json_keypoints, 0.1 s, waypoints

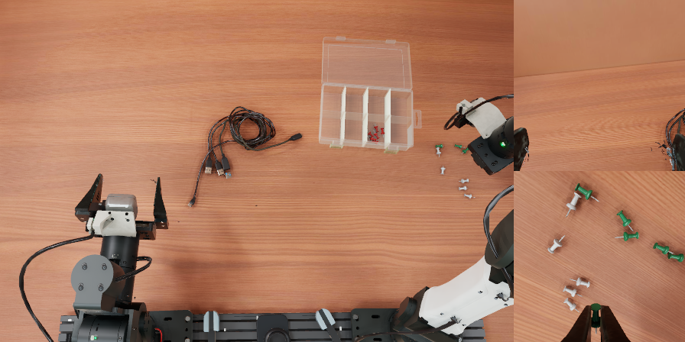R 310 -411 78, 2 -2 -100, 51 -86 3, 7. L 244 240 173, 100 -3 -9, -4 -99 -13, 93. Camera 43 19 881, 30 1 -96, -1 -100 -1
{"right": {"points": [307.4, -409.3, 198.3, 302.7, -399.9, 78.0, 316.5, -423.0, 78.6]}, "left": {"points": [124.7, 243.4, 184.0, 241.8, 183.7, 166.1, 246.6, 295.8, 180.9]}}

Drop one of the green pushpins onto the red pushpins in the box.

{"right": {"points": [317.8, -342.9, 196.6, 310.6, -333.2, 76.8, 320.2, -350.8, 76.5]}, "left": {"points": [124.7, 243.5, 184.1, 241.8, 183.7, 166.2, 246.6, 295.9, 181.0]}}
